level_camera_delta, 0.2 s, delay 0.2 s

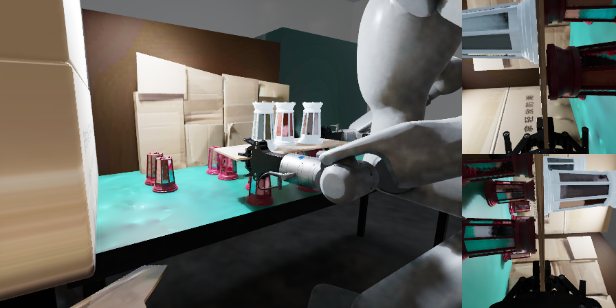R 304 118 909, -89 0 -45, 0 -100 0, 5. L 31 120 589, -62 0 78, 0 100 0, 4. Camera 252, 0 19 98, 100 0 0

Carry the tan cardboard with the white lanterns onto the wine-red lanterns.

R502500500500501500549 L501500498500500500550
